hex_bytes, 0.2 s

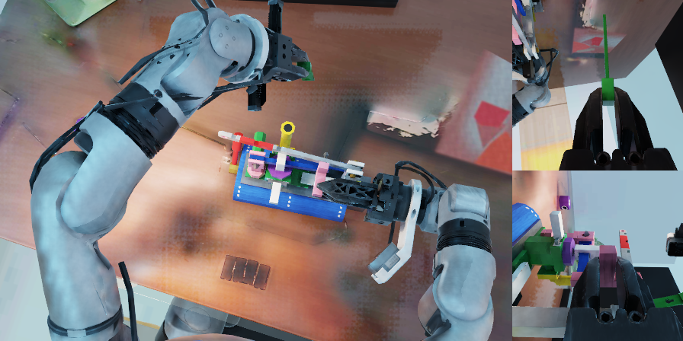R 92 830 169, -98 2 20, -2 -100 0, 14. L 53 692 284, 61 78 15, 2 -21 98, 10. Camera 961, 0 97 23, 100 0 0

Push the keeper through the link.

800800800800800800FFF8047CE8348398057FCFFF
